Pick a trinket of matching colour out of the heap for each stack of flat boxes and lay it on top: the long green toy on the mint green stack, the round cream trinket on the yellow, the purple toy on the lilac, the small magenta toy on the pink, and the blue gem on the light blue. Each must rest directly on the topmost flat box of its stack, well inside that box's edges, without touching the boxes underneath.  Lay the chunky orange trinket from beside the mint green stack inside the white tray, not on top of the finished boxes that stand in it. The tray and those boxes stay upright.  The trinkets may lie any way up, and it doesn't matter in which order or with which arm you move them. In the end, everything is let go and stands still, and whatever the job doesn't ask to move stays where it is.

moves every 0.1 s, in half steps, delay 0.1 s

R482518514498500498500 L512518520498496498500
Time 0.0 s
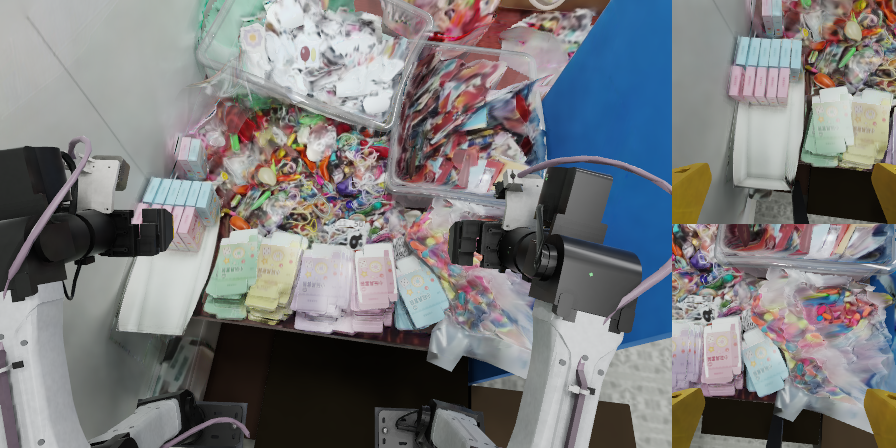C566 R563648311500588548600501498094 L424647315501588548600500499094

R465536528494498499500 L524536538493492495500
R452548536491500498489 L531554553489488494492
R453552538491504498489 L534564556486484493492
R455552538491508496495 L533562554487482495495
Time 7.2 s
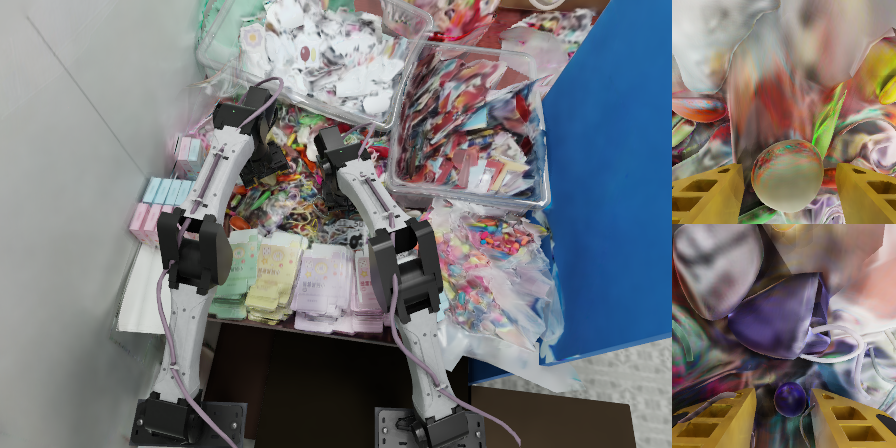C566 R510724362508598516599491507030 L461714375506599512589489544051

R507510494496500501494 L501504496498500500494
R507510493496500499494 L501504496498500500494
R509508494498500498494 L504502497500500498494
R511508494497500496494 L505502497500500498494
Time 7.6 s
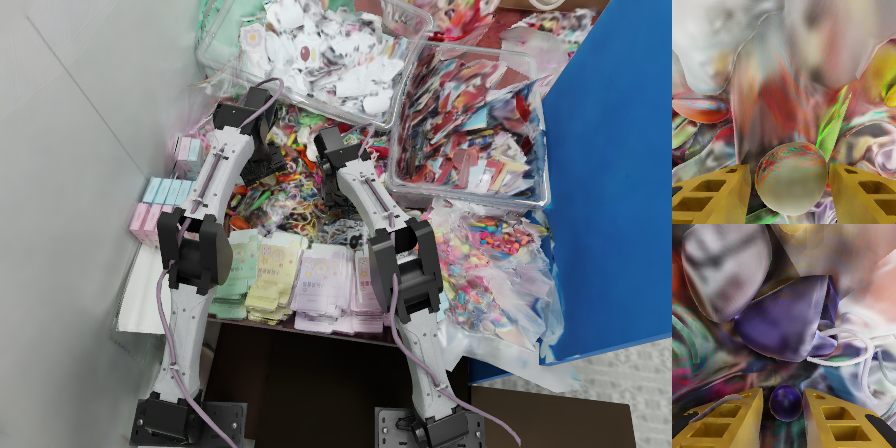C566 R509724362506598516599493507021 L461715375504599512589491544043

R513508493497502495494 L506502499499500496494
R515506495497502495494 L508502498499500496494
R515506495497502495494 L510500500499502496494
R515506495498502492495 L510500500501502494495
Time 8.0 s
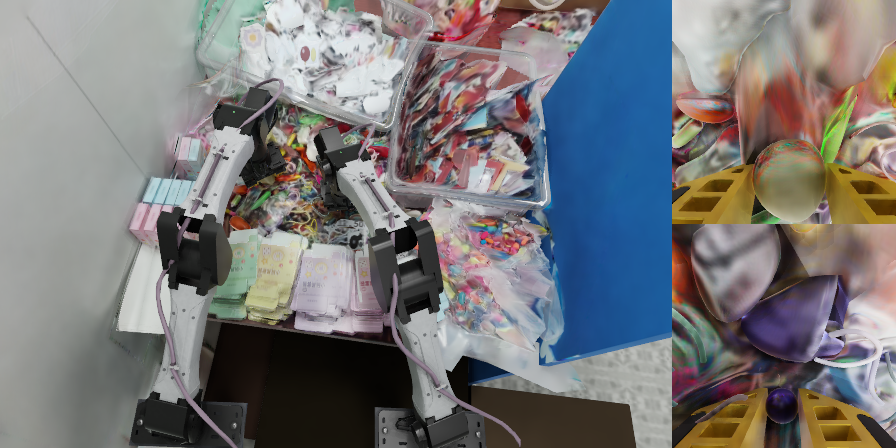C566 R509724362504599516600494508016 L460715375503599512589492545038

R516506497499502494495 L510500500501502494495
R515506495499502494507 L510500500499502494507
R515506495496502493500 L510500500
R515506495496502493500 L510500500
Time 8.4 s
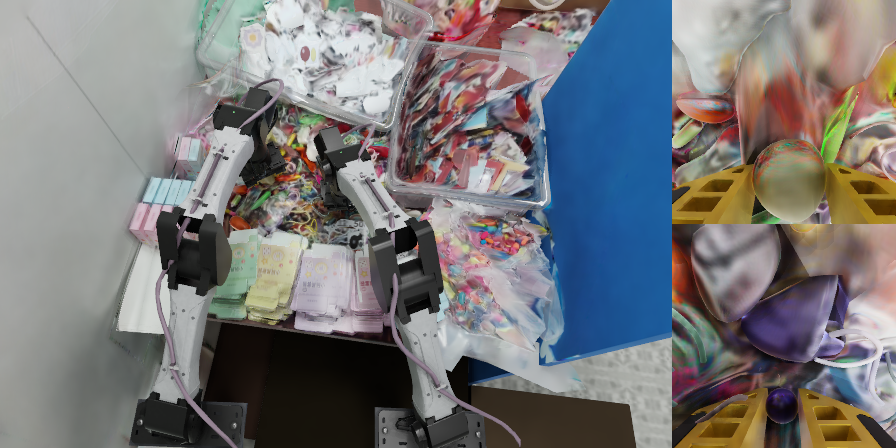C566 R509724362504599516600494508016 L460715375503599512589492545038

R516506497499502494500 L511500502
R514500497499502494500 L510494500
R515496495499502494500 L510486498501502494500
R513486493499502494500 L500474498504500499500
R513478491499502494500 L495460495
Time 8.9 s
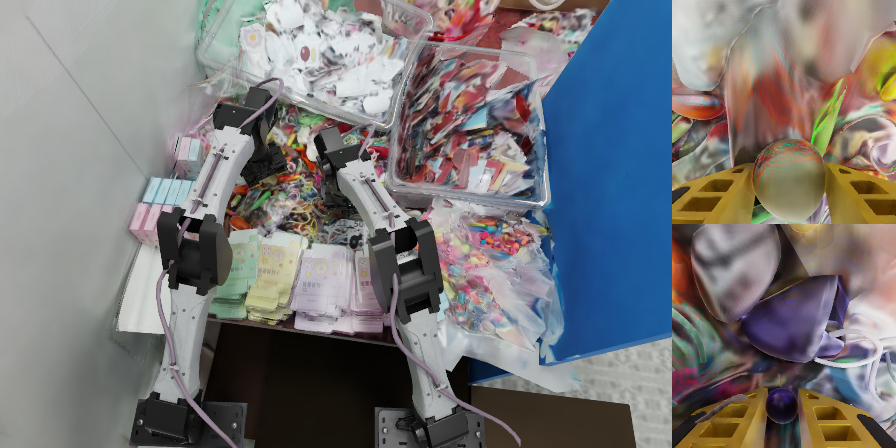C566 R509724362504599516600494508016 L462715375507599512589489544038

R511472492499502494500 L495460495
R511466492499502494500 L496460499506500501500
R511460492499502494500 L493460504509500502500
R508454498 L492460502507500503500
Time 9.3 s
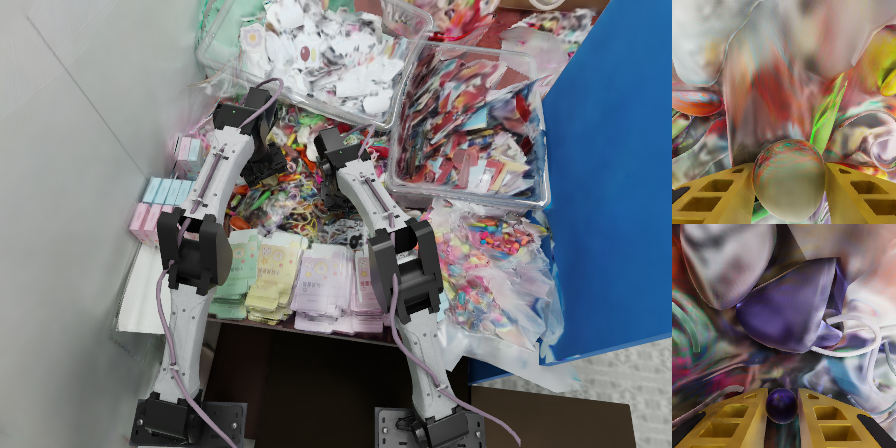C566 R510724359507599512599492508016 L462715374507599511589489544038

R500450508508502500500 L492462500507500503500
R496450511509502502500 L492460502509500502500
R494452511509502502500 L492462502507500503500
R495452513511502502500 L492466502507500505500
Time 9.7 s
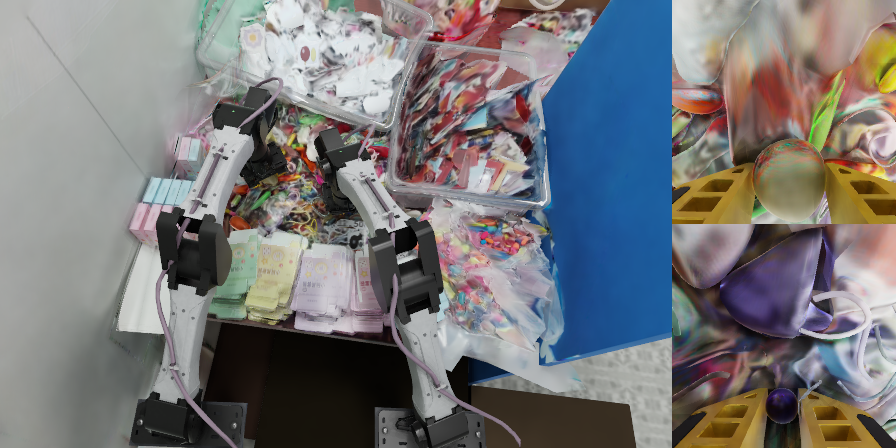C566 R511724358509599511599490508016 L462712374508599512589488544038

R493454516511502504500 L493480504505500505500
R493454514511502504500 L495490503
R493454514511502504500 L495496503
R493454514511500504500 L495498503
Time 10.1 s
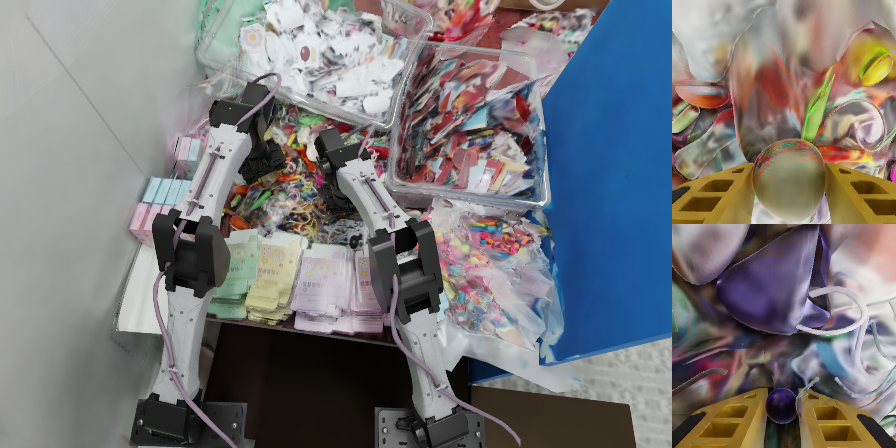C566 R511724358509599511599490508016 L462710374507599512589488544038

R491456516511500504500 L497498505
R491462514509500504500 L499498504
R492476510507500505500
R494494501
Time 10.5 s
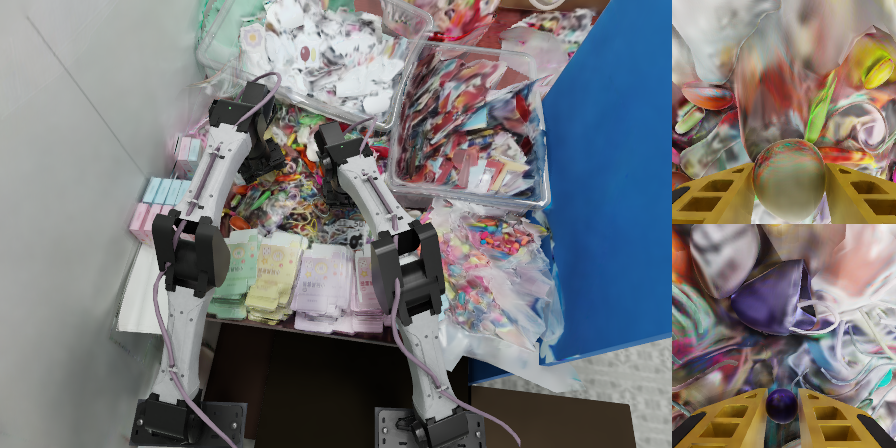C566 R511718360508598516599491507016 L461709374506599513589489544038

R497506496
R497510495
R499510494 L502504500
R499510496 L500504500
R499510496 L500504500
R499510494 L500504500
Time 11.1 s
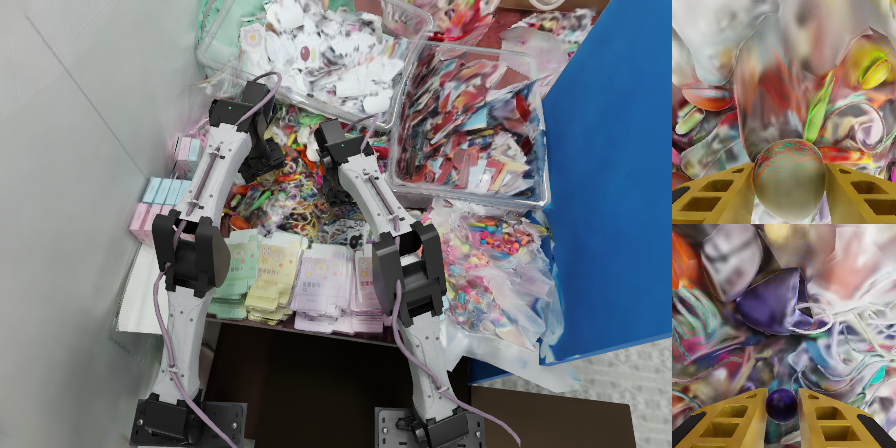C566 R511717361508598516599491507016 L461709374506599514589488544038

R499510494 L500506500
R499508496 L500506498
L500506498
L500506498
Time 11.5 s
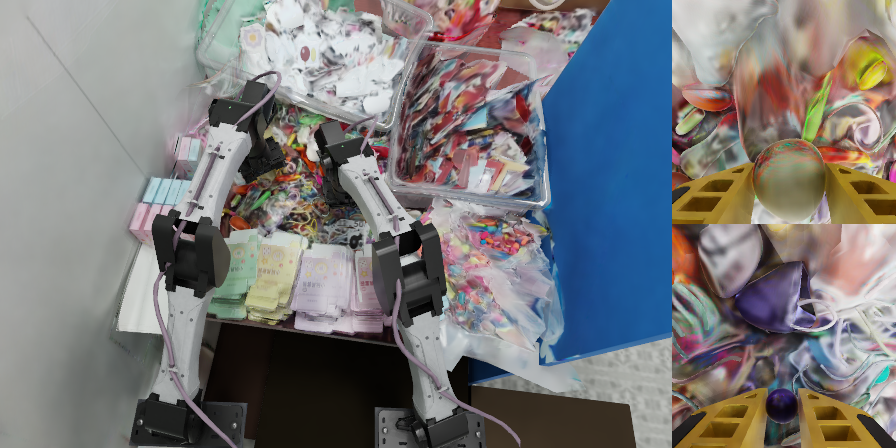C566 R511718360508599515599491507016 L462709375506599514589488543038

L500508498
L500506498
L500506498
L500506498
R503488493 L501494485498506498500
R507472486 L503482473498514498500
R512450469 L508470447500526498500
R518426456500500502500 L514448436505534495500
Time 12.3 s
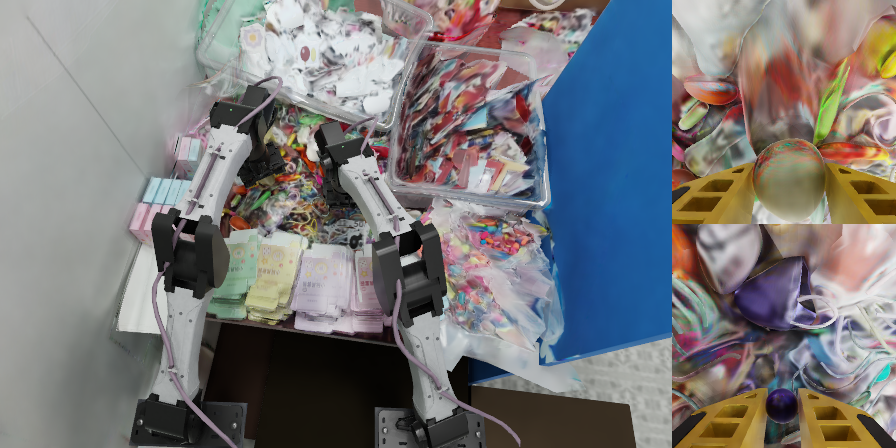C566 R511717359508599514599491507016 L461711371505599510591491541038

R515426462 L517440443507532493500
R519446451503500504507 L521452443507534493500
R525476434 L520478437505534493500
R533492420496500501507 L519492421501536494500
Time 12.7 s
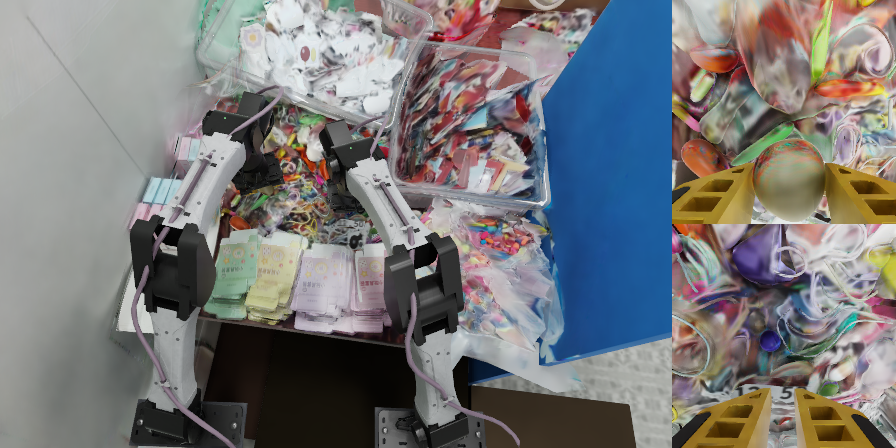C566 R514708349507599514599492507011 L463705361509599511596489524038

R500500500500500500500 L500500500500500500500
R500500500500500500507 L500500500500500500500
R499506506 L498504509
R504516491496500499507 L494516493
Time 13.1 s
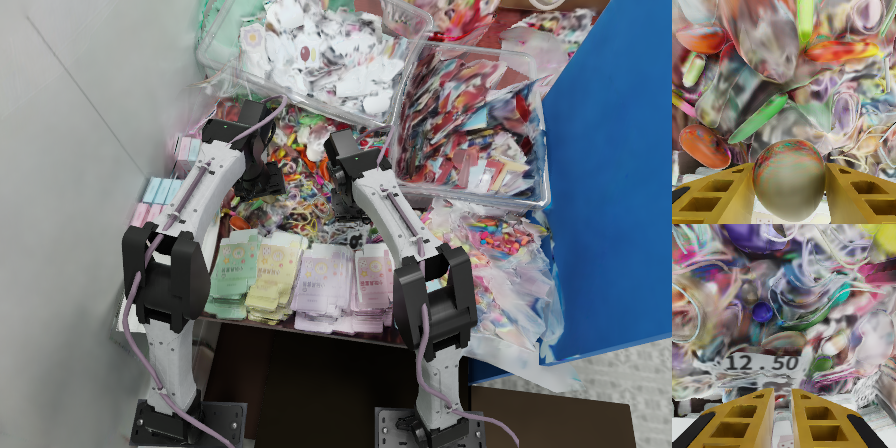C566 R516707346506599514599493507008 L465704358510599510598488518038

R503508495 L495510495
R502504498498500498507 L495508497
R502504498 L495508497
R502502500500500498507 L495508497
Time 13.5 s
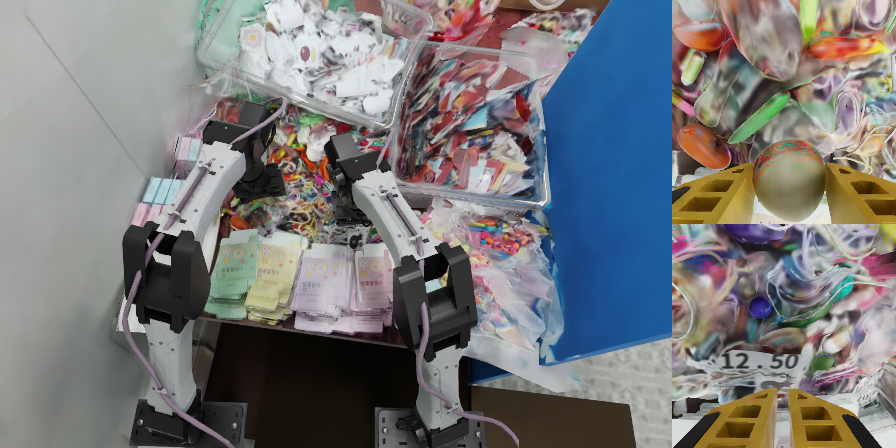C566 R516708346506599514599493508005 L464705358510599510598488518038

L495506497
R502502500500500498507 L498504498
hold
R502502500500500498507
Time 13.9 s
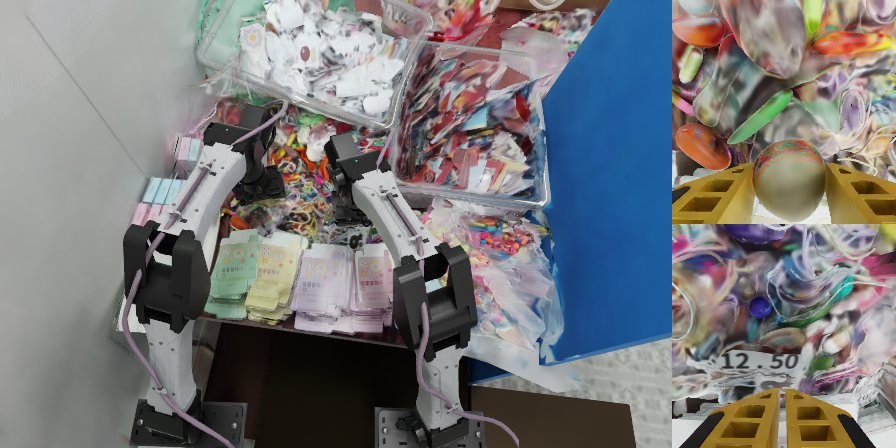C566 R516708346506599514599493508001 L464706357510599509598489518038

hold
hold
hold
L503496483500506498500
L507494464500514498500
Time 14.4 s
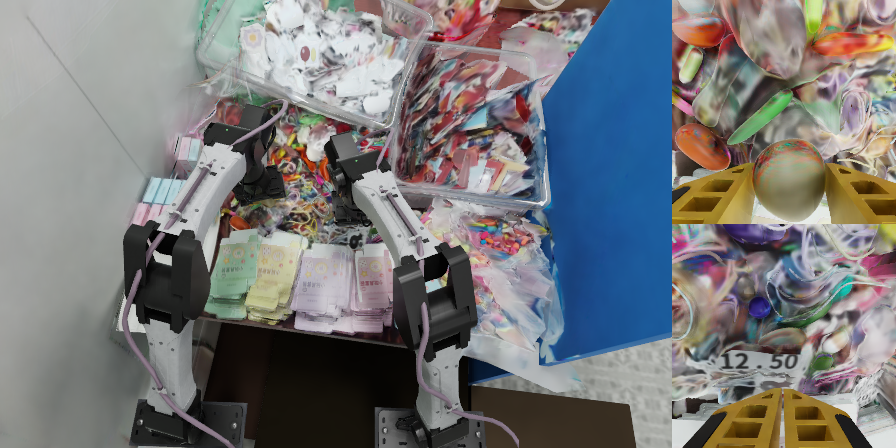C566 R516708346507599514599492507000 L464707357510599509598489519038

L512488438502526498500
L518474429505538495500
L524470438505538495500
L530474437505542493500
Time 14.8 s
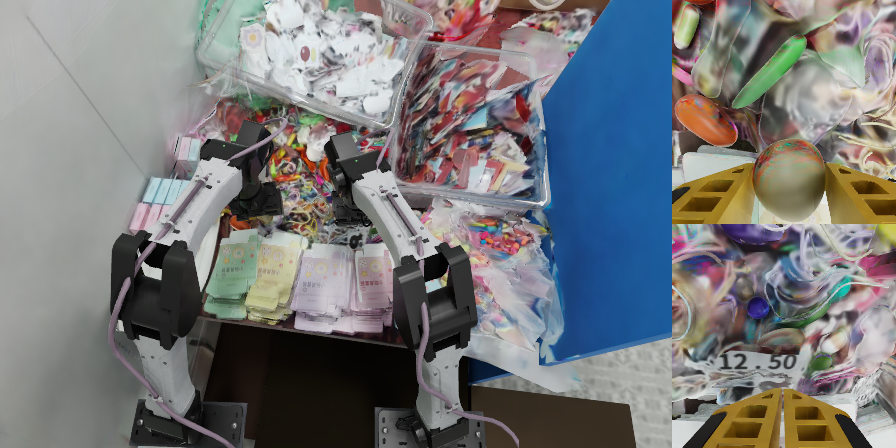C566 R516708346507599514599492507000 L464706346511599506599489508038

L529482429505544493500
L526486427501542494500
R493506507500512498514 L528486427503544493500
R489510515499522496509 L530490427504546491500
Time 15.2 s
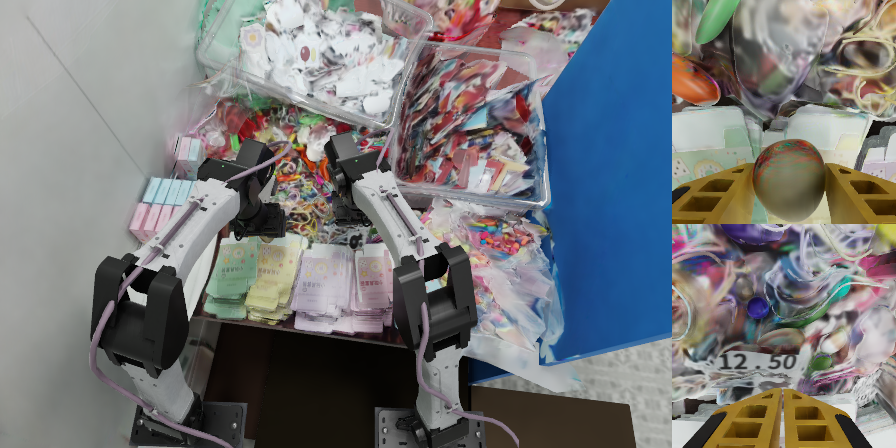C566 R516708346507599514599492507003 L467706336513599505599487493038

R486512523501526496500 L527492433503542493500
R478512531503532495504 L523508451503540493500
R476508531503532493506 L520522467503536493500
R476506531505530495500 L515528473499532494500
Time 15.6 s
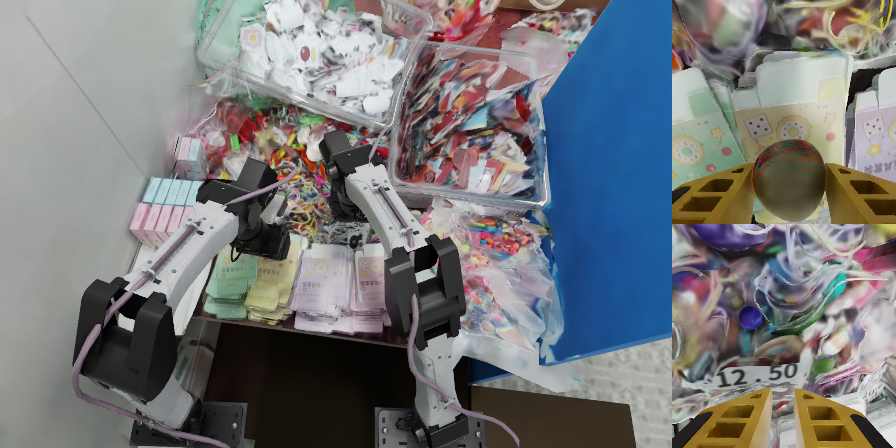C566 R515710347513599510599488494013 L469706326516599504596485475038

R478508531505532495508 L514524479499524496500
R479506529505532495508 L514518487501518496500
R479508529507530494500 L514516489501514496500
R482508522507522496500 L513508491499512496500
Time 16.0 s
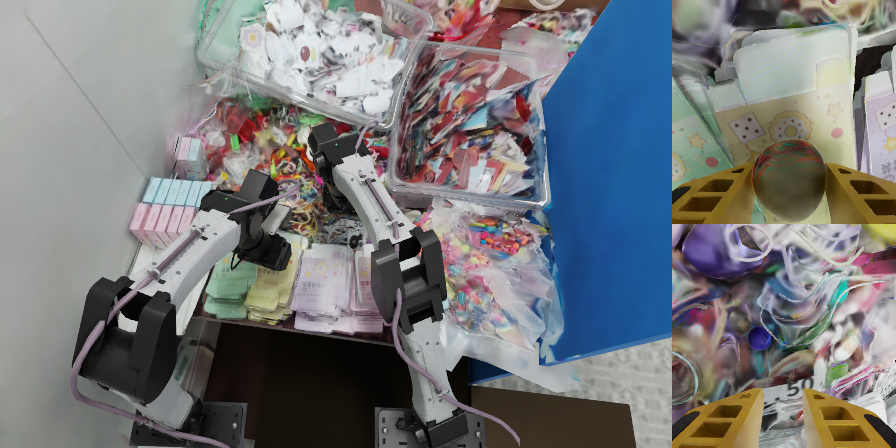C566 R513711351518598507596484479022 L470711324517599502593485467038

R484506520505520497508 L513504493499510496500
R486504519504518497508 L513504495499508496500
R482508522505520495500 L511506496499508496500
R482510522505520495500 L511508494499508496500
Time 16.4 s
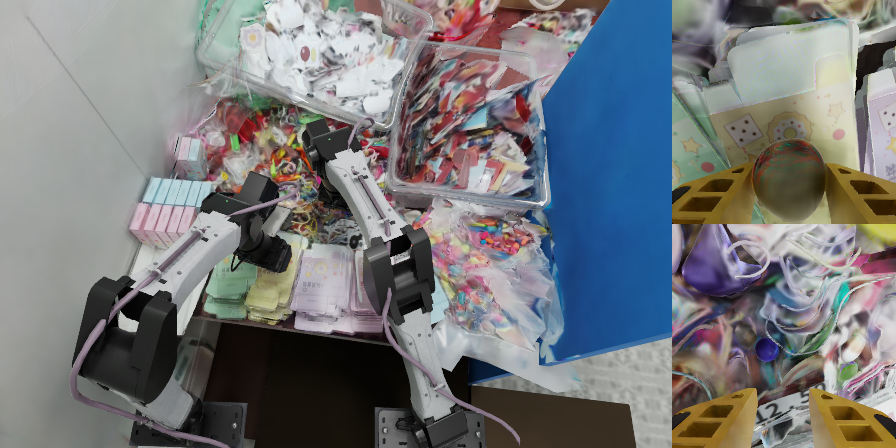C566 R511712353521598505593482468029 L470712323518598502593484466038

R481510518505518497500 L511508494499508496500
R485508515506512499500 L511506494498506498500
R490504510504506499500 L511504496498506498500
R491502508 L511502496498506498500
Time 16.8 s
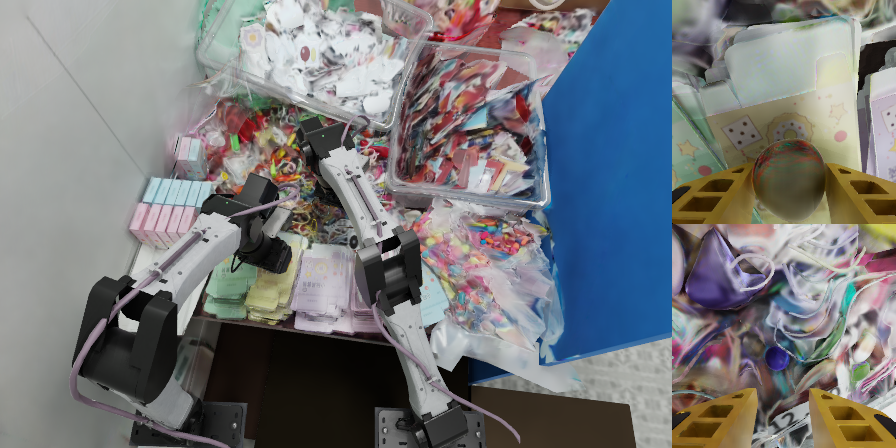C566 R510713355523597504590480461029 L470713323518598502592484465038

R493504507 L509502496498506498500
R493506506 L509502496498506498500
R493506504 L509502496498506498500
R495504503 L508502498
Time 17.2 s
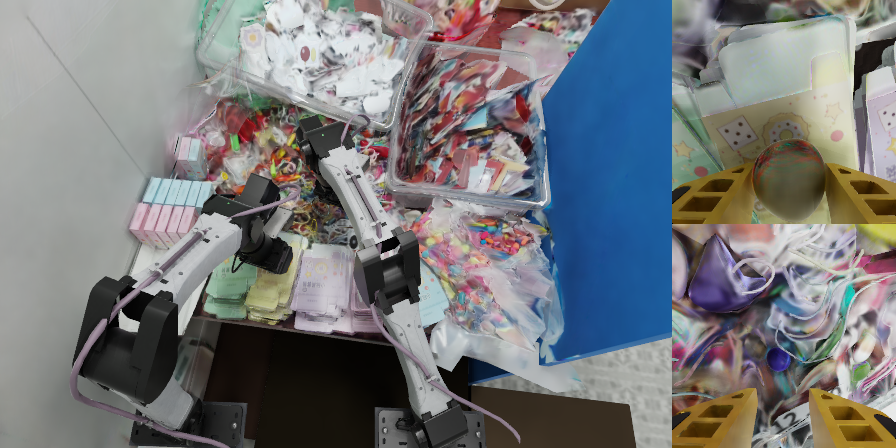C566 R510713355523597504589480460029 L471713323518598502592484464038

R495502503 L504502499
hold
hold
L501502504
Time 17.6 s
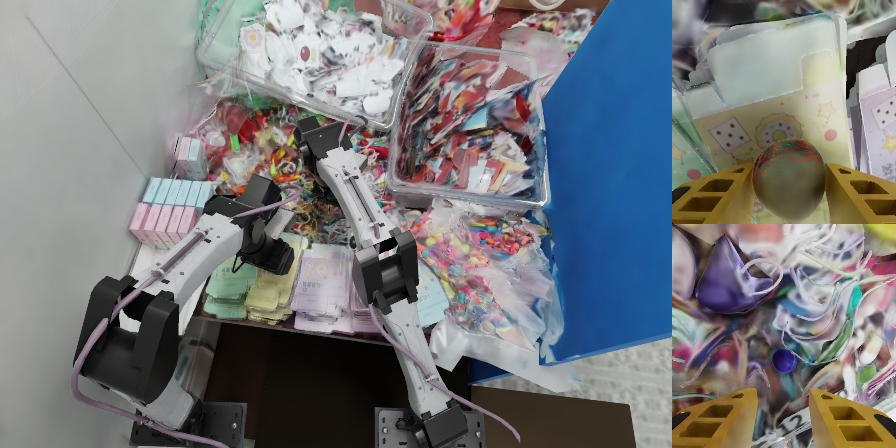C566 R509713355523597505590480460029 L472713322519598501591483463038

L501498506
L501496506
L501496506
hold
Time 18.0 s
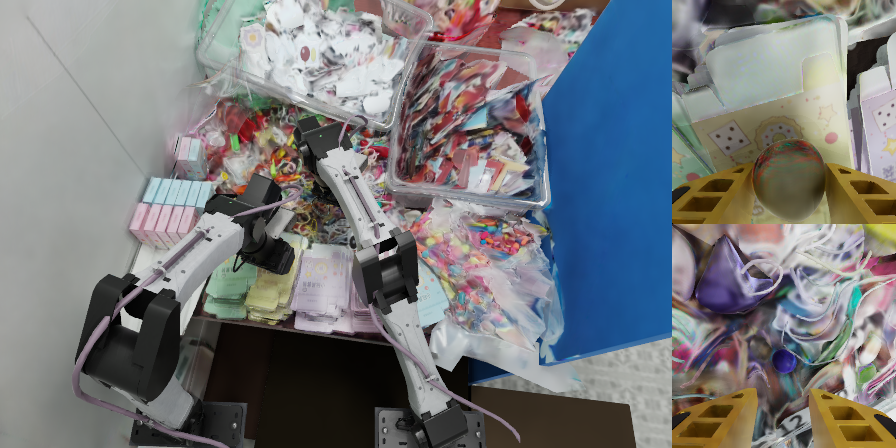C566 R509713356523597505590480460029 L472713323519598501591483463038

hold
hold
L500500500500500500515
L500500500500500500515
L500500500500500500508
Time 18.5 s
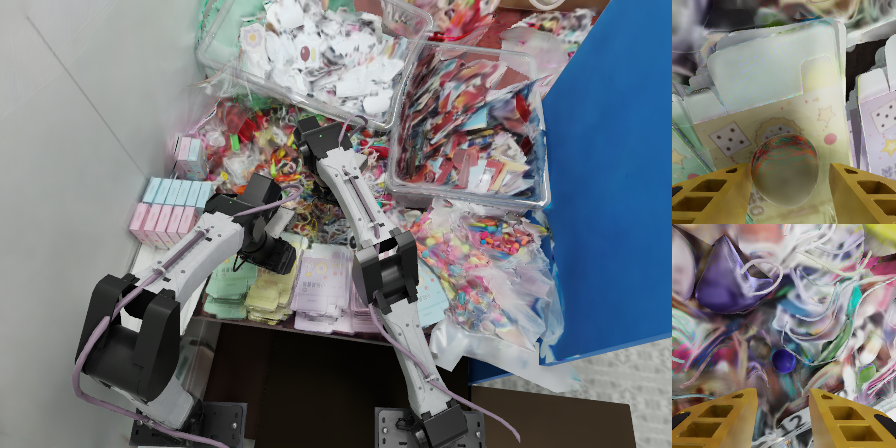C566 R509713355524597505590480460029 L472713323519598501591483463048

hold
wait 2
R505518497 L498492500
R511536494498502498500 L498486500
R518544486495502497500 L497472505
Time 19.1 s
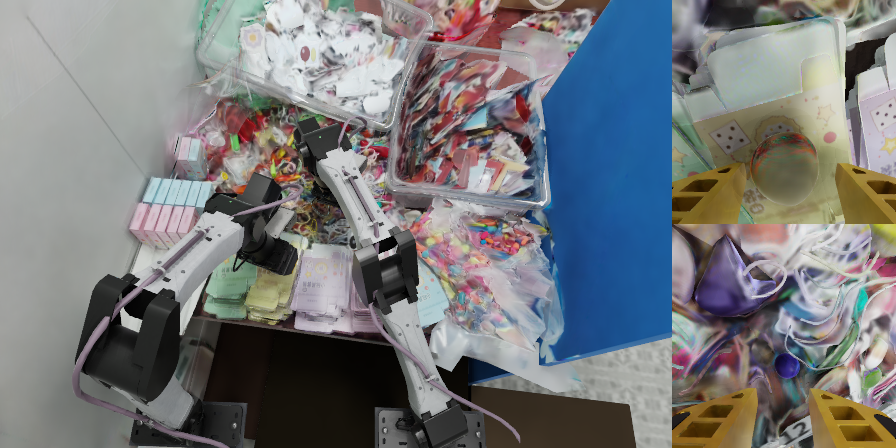C566 R509719355525597503589478460029 L472712323519598501591483463052

R519526492 L496458511
R517522494 L493444528
R515528493 L492440540505500497500
R513528491 L493458534505500497500
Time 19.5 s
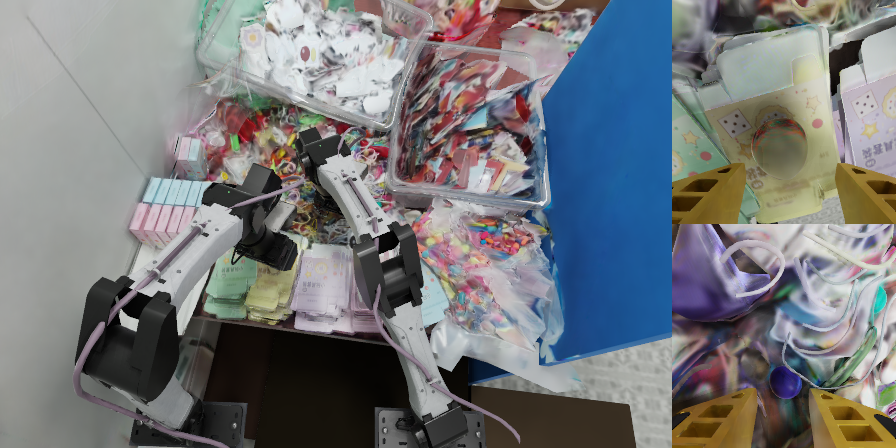C566 R510721355525597506589479460029 L472706324518598499591483462052

R514532491492500500500 L490484520
R512536489492500502500 L491500504
R507528493495500503500 L490504502
R504520497495498505500 L491502504
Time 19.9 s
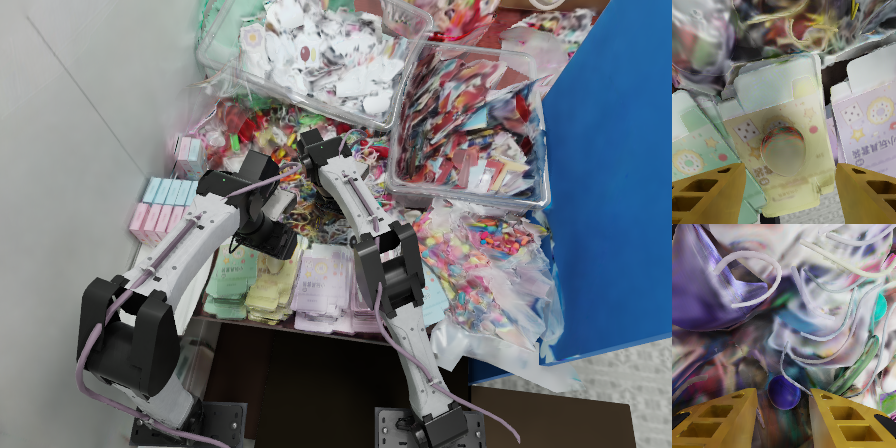C566 R511722355526596507589479459029 L472702327519598501590483461052

R503518495495498503500 L490502502
R503518495495498503500 L490502502
R503518495495498505500 L492502502
R503518495495500505500 L496500501
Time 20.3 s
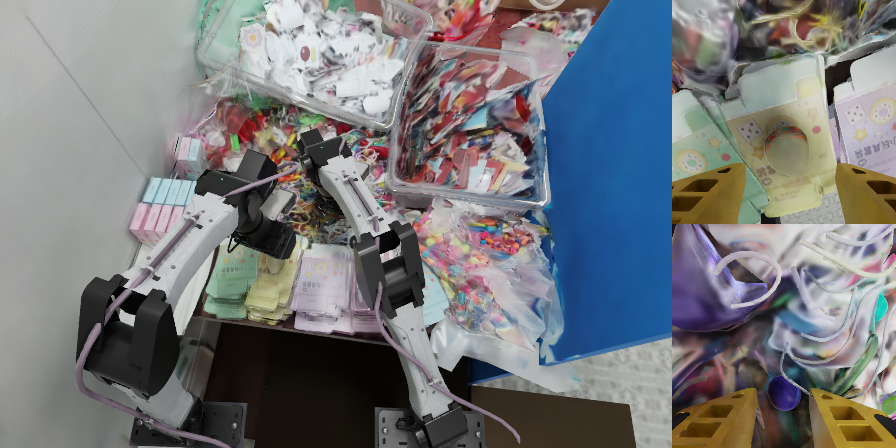C566 R511722356526596507589479459029 L471702328519598501591483461052

R503518495495498503495
R503518495495500503495
R501518496495500505494
R503516493495500503494
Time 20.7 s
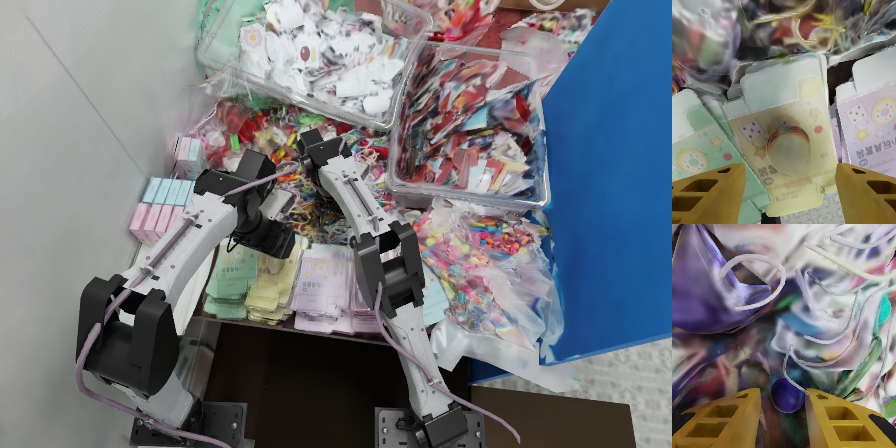C566 R510722356525597508589480459024 L471702328519598501591483462052

R504514491494500501494
R504510491494500501494
R504510491494500501494
R502510491496500501494
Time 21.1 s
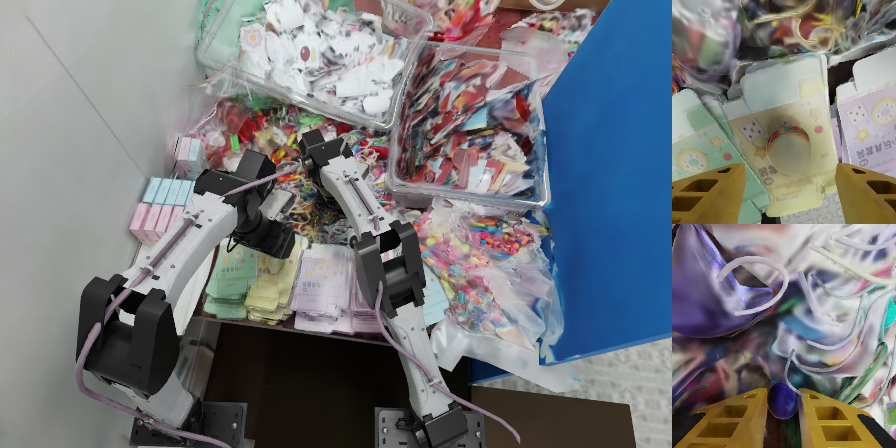C566 R511723356524597507590480460016 L471702328519598501591483462052

R502508491496500501494
R502508491496502501495
R502508491496502501507
R502508491
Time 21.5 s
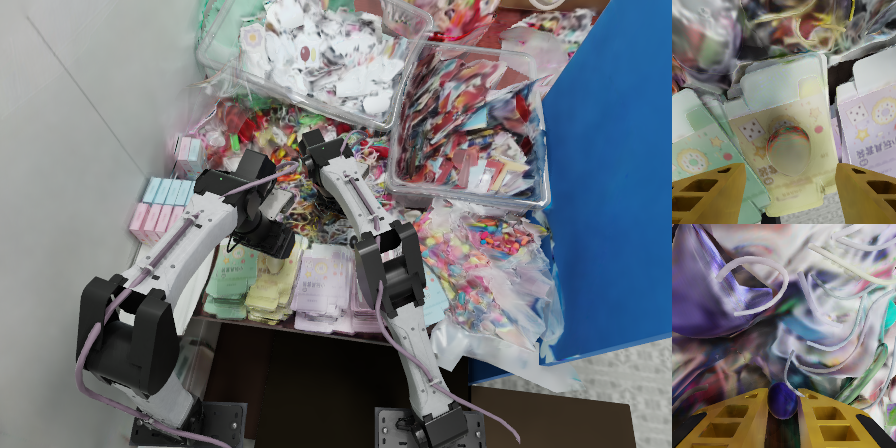C566 R511723356524597507590481460016 L471702328519598501591483462052

R502508491
R502508491
R502508491
R502504491
R500498492
R498488490
R494482493
R494480493
R493476495
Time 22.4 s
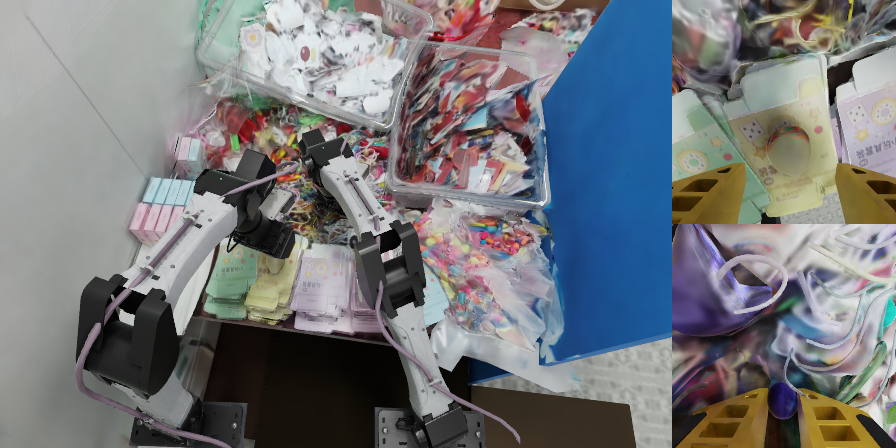C566 R511722356524597507590481460016 L471702328519598501591483462052

R491474498
R489470498
R489468504
R487466509506502501500
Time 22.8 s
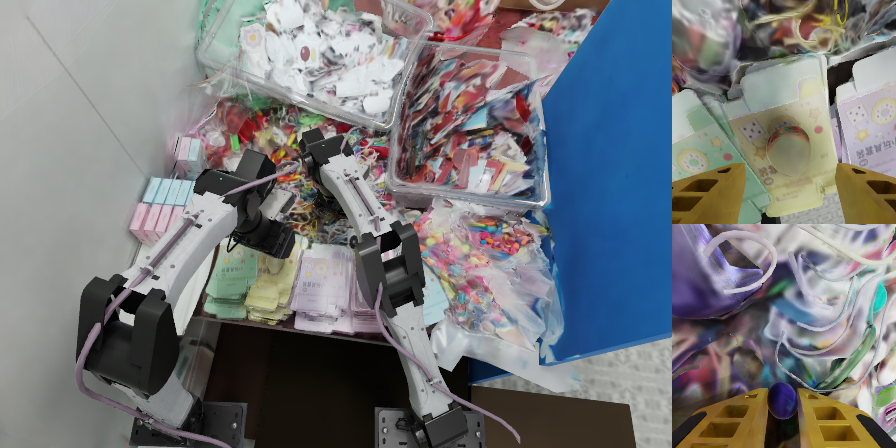C566 R511721354524597502590479461016 L471702328519598501591483462052

R490468512508502500500
R492474512508502500500
R494478509508502500500
R494480509508502500500
